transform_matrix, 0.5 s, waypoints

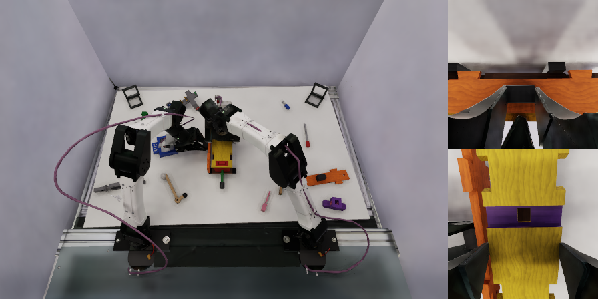R 384 12 90, 47 -1 -88, -2 -100 0, 84. L 383 99 46, -1 -45 -89, 100 -1 -1, 34. Camera -184 -1 961, 51 1 -86, 0 -100 -1
right matrix: 0.880 -0.017 0.474 0.384 -0.013 -1.000 -0.010 0.012 0.474 0.002 -0.880 0.090; gripper: 0.084
left matrix: 0.007 1.000 -0.012 0.383 0.893 -0.012 -0.450 0.099 -0.450 -0.007 -0.893 0.046; gripper: 0.034

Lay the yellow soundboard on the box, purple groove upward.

right matrix: 0.885 -0.009 0.466 0.384 -0.006 -1.000 -0.006 0.012 0.466 0.002 -0.885 0.089; gripper: 0.043
left matrix: 0.013 1.000 -0.007 0.384 0.894 -0.014 -0.448 0.085 -0.448 -0.001 -0.894 0.047; gripper: 0.000
